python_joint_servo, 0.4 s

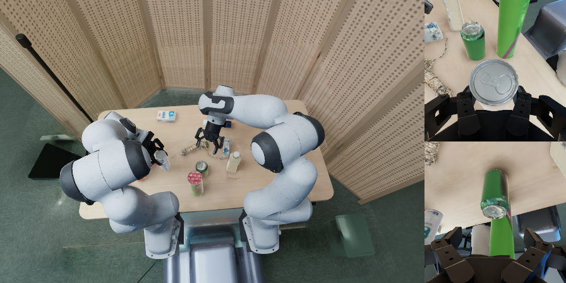R joints -7 8 30 -130 30 105 -9, 328 15 188, -60 32 -73, -47 -88 0, 85. L joints 16 -6 4 -150 -29 107 107, 300 242 163, -31 -61 -73, -90 43 3, 48. Camera -185 6 1218, 48 -2 -88, -4 -100 0
right.servo_j([-0.120, 0.134, 0.520, -2.270, 0.516, 1.834, -0.164])
right.gripper.move(0.085)
left.servo_j([0.275, -0.112, 0.065, -2.626, -0.513, 1.873, 1.869])
left.gripper.move(0.048)

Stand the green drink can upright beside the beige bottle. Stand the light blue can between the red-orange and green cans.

left.servo_j([0.231, -0.101, 0.037, -2.756, -0.558, 2.023, 1.968])
left.gripper.move(0.008)
